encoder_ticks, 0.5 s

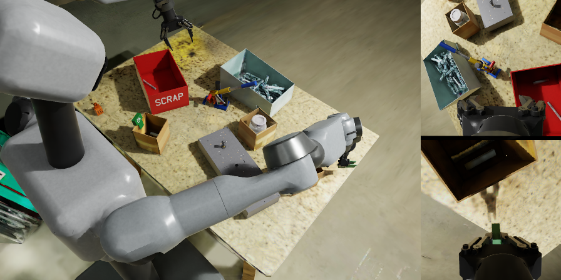R joints 40 65 -121 44 12 20 -38, 764 -377 69, 40 -15 -90, 69 70 19, 18. L joints 107 55 -54 -62 -42 -32 61, 622 362 294, 21 -20 -96, -81 51 -28, 88. Camera -48 -480 1045, 43 44 -79, 71 -70 0
2500,2786,672,2551,2189,2271,1620,18,3261,2670,1434,1337,1576,1683,2743,88

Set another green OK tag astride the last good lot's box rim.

2549,2630,845,2610,2510,2155,1447,0,3261,2670,1434,1337,1576,1683,2743,89
